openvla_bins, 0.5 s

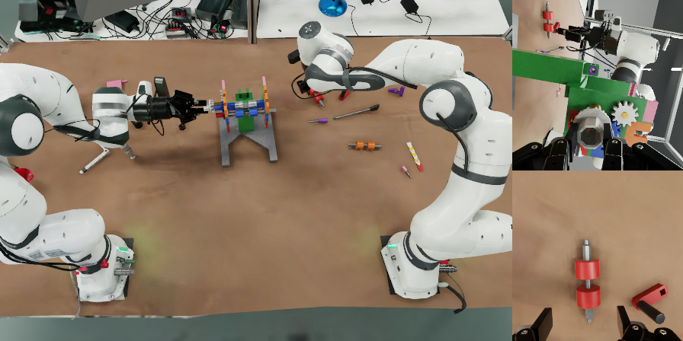R 243 -333 1315, 23 26 94, 87 -49 -7, 72. L -176 -213 1090, 100 -5 2, -1 -55 -84, 27. Camera 1172, 0 -39 -92

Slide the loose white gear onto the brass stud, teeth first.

128 128 128 128 128 128 216 128 128 128 128 128 128 0
